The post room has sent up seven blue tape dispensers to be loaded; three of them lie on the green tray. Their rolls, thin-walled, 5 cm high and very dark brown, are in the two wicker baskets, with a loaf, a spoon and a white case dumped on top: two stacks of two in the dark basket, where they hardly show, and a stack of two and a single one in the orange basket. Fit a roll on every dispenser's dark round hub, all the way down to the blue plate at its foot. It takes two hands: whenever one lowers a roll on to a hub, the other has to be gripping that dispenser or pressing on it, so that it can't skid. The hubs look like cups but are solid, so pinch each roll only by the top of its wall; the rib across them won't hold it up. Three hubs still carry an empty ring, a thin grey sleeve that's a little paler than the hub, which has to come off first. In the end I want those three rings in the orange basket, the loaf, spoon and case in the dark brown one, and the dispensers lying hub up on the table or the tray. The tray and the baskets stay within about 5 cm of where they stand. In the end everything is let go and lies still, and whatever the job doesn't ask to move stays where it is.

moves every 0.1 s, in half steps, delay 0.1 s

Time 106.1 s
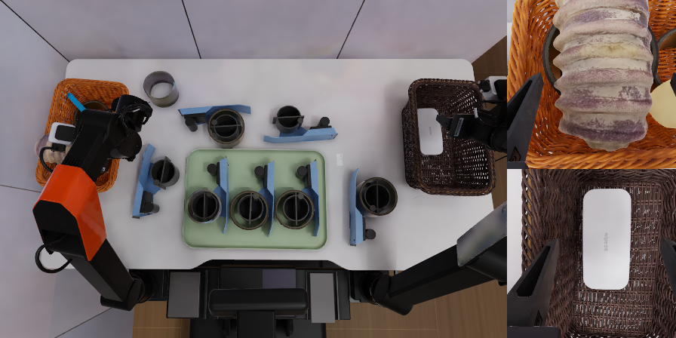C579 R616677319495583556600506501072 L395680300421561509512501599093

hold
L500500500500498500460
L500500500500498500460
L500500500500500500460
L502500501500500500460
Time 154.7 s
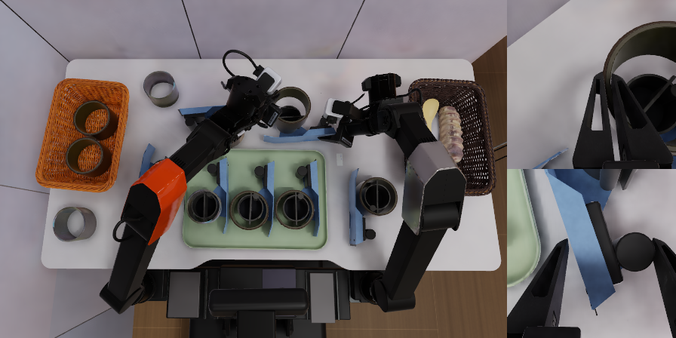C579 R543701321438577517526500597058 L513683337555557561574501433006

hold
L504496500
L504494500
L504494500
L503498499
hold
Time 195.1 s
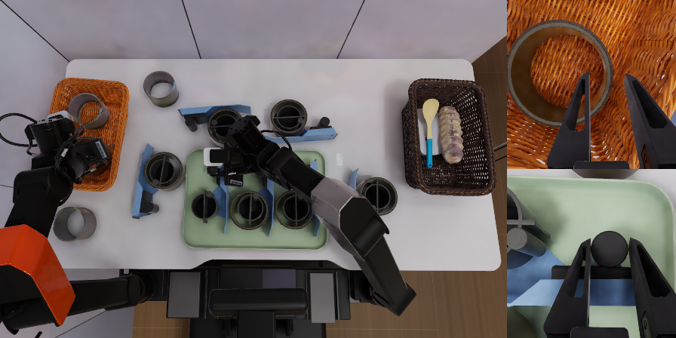C579 R469698292425567499498499600026 L398688304483586548595501532025

L502496501
L502496501
L502496501
hold
hold
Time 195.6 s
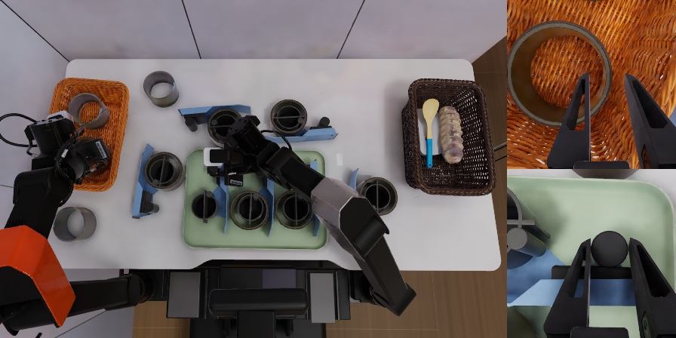C579 R469698292425567499498499600026 L398687304483585549595501532025

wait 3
L501510503
L505520504
L505528504
L505530503
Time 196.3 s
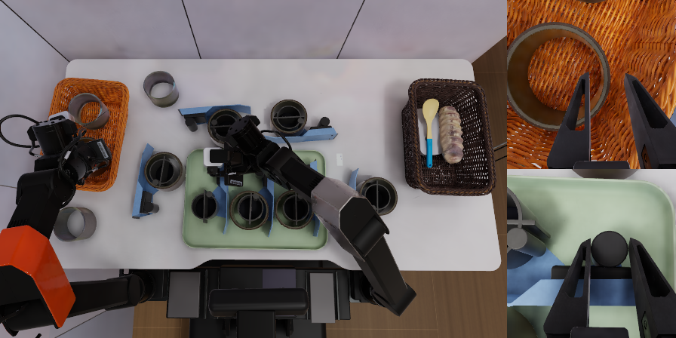C579 R469698292425567499498499600026 L398689305482585550595501532025

L504530502
L502528501
L500524500
L500522500
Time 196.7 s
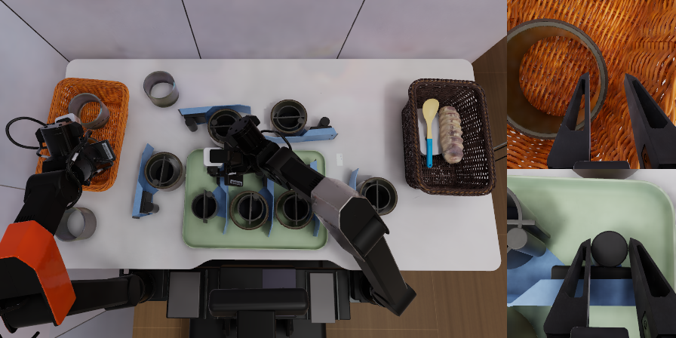C579 R469698292425567499498499600026 L399693305482585550595501532025

L500522500
L500522500
L500520500
L500518500
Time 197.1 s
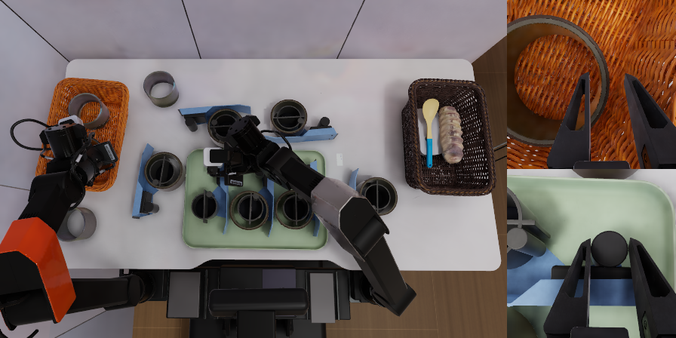C579 R469698292425567499498499600026 L399695305482585550595501532025

L500512500
L500510500
L500506500
L500506500
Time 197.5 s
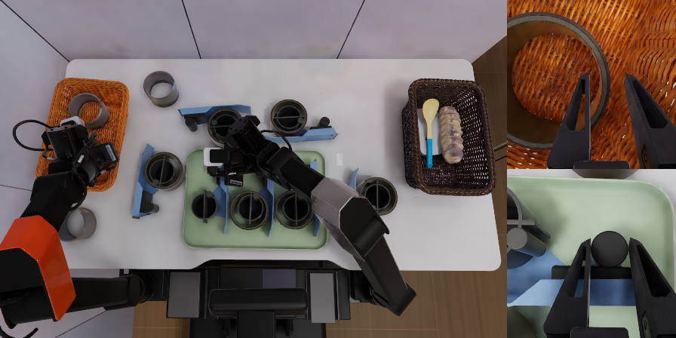C579 R469698292425567499498499600026 L399697305482585550595501532025

L500506500
L500506500
L500504500
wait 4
L500500500500500500476
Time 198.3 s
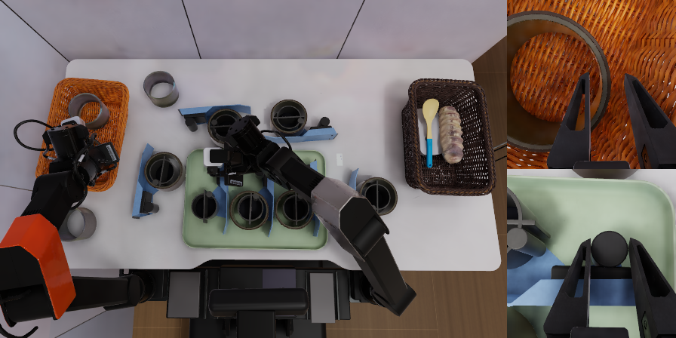C579 R469698292425567499498499600026 L399697305482585550595501532025

L500500500500500500476
L500500500500500500488
L500500500500500500494
L500500500500500500494
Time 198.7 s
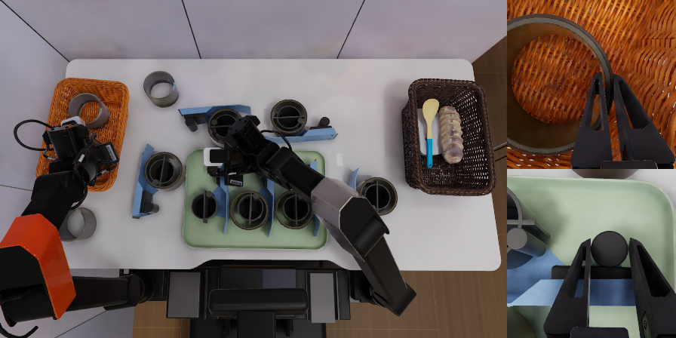C579 R469698292425567499498499600026 L399697305482585550595501532007

L500500500500500500494
L500484500
L500466500
L500440500
L500420504
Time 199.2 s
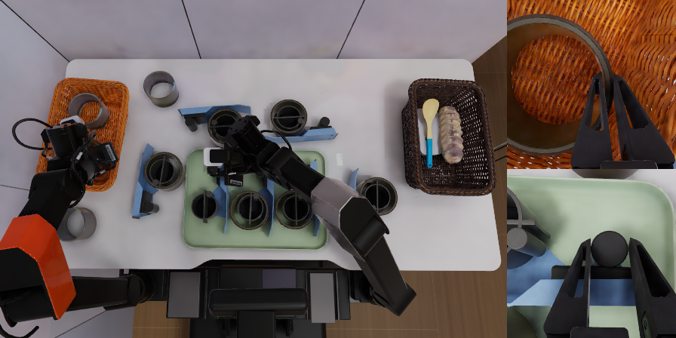C579 R469698292425567499498499600026 L399695304483586547595501532007

L500412504506500501494
L507414499
L517416492504502500494
L522422490
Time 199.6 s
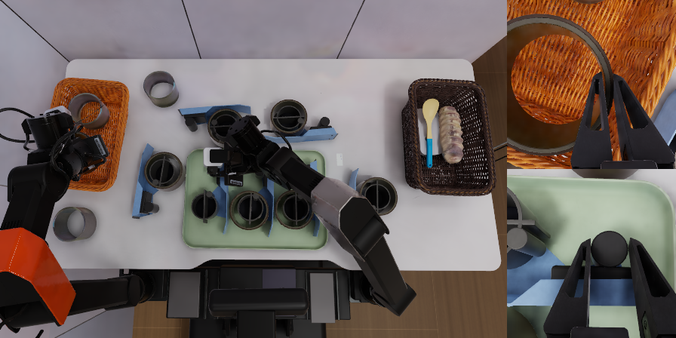C579 R469698292425567499498499600026 L400681304483586548595501532007

L537444482504516502494
L553466472504528502494
L563484463504530500494
L566492458503528499494
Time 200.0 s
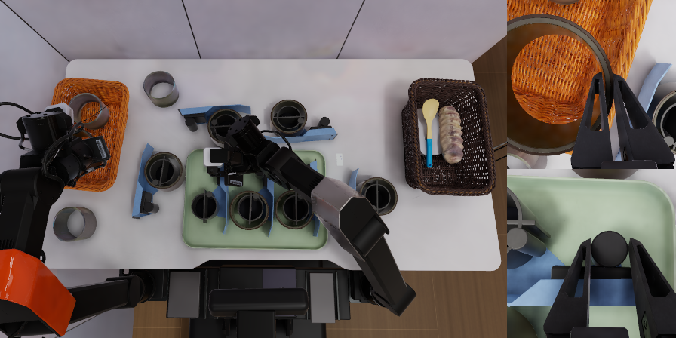C579 R469698292425567499498499600026 L408673301488586550598501521007

L566496458503526499494
L565496460504526500494
L565498460504528500494
L567496460504528500494
